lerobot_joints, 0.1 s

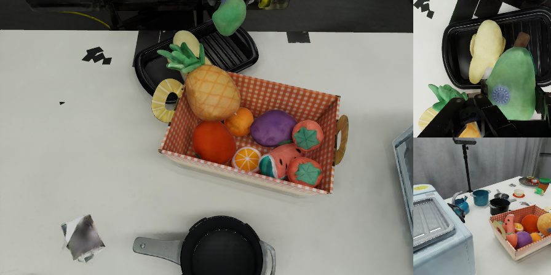R joints 10 -1 18 -151 -26 138 27, 355 140 162, -1 -32 -95, -39 87 -29, 51. Camera 797 104 555, -45 0 -89, 1 100 0
{"j1.pos": 10.4, "j2.pos": -1.2, "j3.pos": 18.0, "j4.pos": -150.6, "j5.pos": -25.6, "j6.pos": 138.2, "j7.pos": 27.1, "grip.pos": 58}

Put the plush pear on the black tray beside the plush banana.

{"j1.pos": 11.6, "j2.pos": -0.6, "j3.pos": 20.4, "j4.pos": -156.9, "j5.pos": -38.5, "j6.pos": 143.2, "j7.pos": 34.6, "grip.pos": 12}
